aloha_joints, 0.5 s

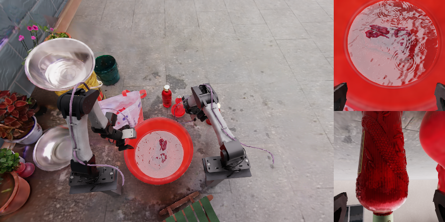R joints 13 176 104 -16 53 -93, 439 -350 163, 19 -77 -60, 97 24 0, 89. L joints -13 127 30 16 36 75, 216 161 290, 0 -60 -80, -100 0 0, 89. Camera -195 -25 1248, 53 -3 -85, -9 -100 -2
[-0.220, 2.217, 0.527, 0.274, 0.621, 1.304, 1.00, 0.218, 3.077, 1.816, -0.274, 0.926, -1.619, 1.00]

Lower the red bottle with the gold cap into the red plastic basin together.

[-0.220, 2.217, 0.527, 0.274, 0.621, 1.304, 1.00, 0.265, 2.918, 1.678, -0.309, 0.969, -1.596, 1.00]
